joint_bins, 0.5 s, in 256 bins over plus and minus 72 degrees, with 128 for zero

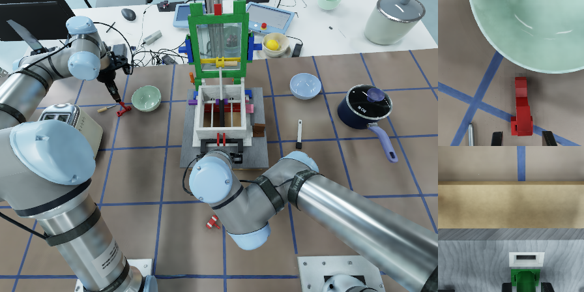R joints 126 -83 119 -152 -109 -147, 431 -3 177, 51 -3 -86, 3 100 -2, 24. L joints -78 -133 -65 -75 98 75, 751 446 102, -8 15 -99, -88 -48 0, 31. Camera 182 -28 795, 41 4 -91, -2 -100 -6

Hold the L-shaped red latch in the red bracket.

129 116 131 127 134 156 67 129 126 124 134 128 129 88
